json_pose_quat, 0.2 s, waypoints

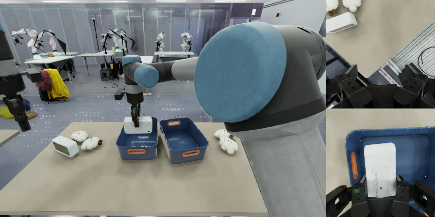R 554 89 178, 0 0 -100, 100 2 0, 44. L 332 405 305, -1 2 -100, -69 -73 -1, 85. Camera -78 -36 558, 90 0 -44, 0 -100 0
{"right": {"position": [0.554, 0.089, 0.178], "rotation": [0.000, 0.699, 0.715, -0.002], "gripper": 0.044}, "left": {"position": [0.332, 0.405, 0.305], "rotation": [0.008, -0.929, 0.370, 0.007], "gripper": 0.085}}

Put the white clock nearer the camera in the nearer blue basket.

{"right": {"position": [0.553, 0.089, 0.163], "gripper": 0.026}}
